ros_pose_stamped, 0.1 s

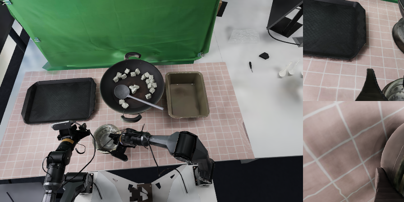R 177 121 43, 16 38 -91, 36 84 41, 24. L 229 288 191, 79 -4 -61, 6 -99 14, 40. Camera -94 -42 1026, 46 -2 -89, -6 -100 -1
right_pose: {position: {x: 0.1771, y: 0.1214, z: 0.0425}, orientation: {x: 0.197, y: 0.958, z: 0.205, w: 0.041}}
right_gripper: {position: 0.0244}
left_pose: {position: {x: 0.2286, y: 0.2879, z: 0.1914}, orientation: {x: 0.895, y: 0.058, z: 0.439, w: 0.048}}
left_gripper: {position: 0.0402}

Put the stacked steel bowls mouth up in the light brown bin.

right_pose: {position: {x: 0.1729, y: 0.1140, z: 0.0337}, orientation: {x: 0.198, y: 0.962, z: 0.186, w: 0.036}}
right_gripper: {position: 0.0237}
left_pose: {position: {x: 0.2306, y: 0.2877, z: 0.1904}, orientation: {x: 0.896, y: 0.059, z: 0.438, w: 0.048}}
left_gripper: {position: 0.0404}
